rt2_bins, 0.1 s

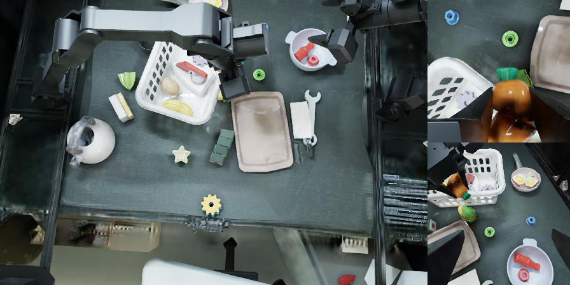R 100 -197 278, 25 66 -71, 94 -35 1, 86. L 56 -21 156, 25 -26 -93, -94 -32 -16, 29. Camera -294 13 896, 20 1 -98, 3 -100 0

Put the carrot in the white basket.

0 128 128 128 128 128 128 1 136 139 130 138 126 115 185
